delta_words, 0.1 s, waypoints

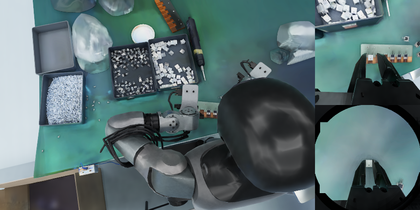R 348 744 285, 36 86 36, 70 0 -71, 14. L 118 710 191, 18 86 48, 98 -15 -11, 24. Camera 756, 0 96 27, 100 0 0

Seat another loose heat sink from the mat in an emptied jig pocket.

R near 1 tipaway 0 close 8 L right 10 up 15 away 5 tipnear 2 cw 3 tipright 13 open 1
